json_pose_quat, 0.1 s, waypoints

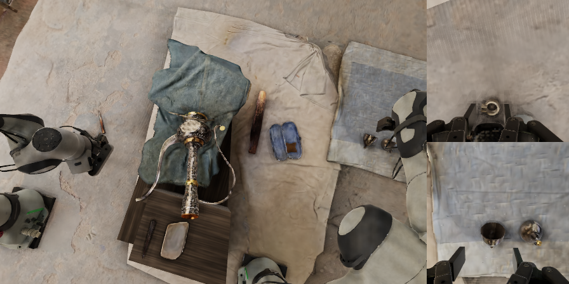R 636 -770 137, 0 0 -100, 0 -100 0, 65. L 280 262 21, 0 0 -100, -97 22 0, 41. Camera 277 -207 1045, 16 5 -99, 27 -96 0
{"right": {"position": [0.636, -0.770, 0.137], "rotation": [0.001, -1.000, -0.002, 0.001], "gripper": 0.065}, "left": {"position": [0.280, 0.262, 0.021], "rotation": [0.003, -0.623, 0.782, 0.000], "gripper": 0.041}}

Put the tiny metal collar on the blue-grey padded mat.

{"right": {"rotation": [0.000, -1.000, -0.003, -0.001]}, "left": {"position": [0.279, 0.258, 0.016], "rotation": [-0.002, -0.628, 0.778, 0.002], "gripper": 0.000}}
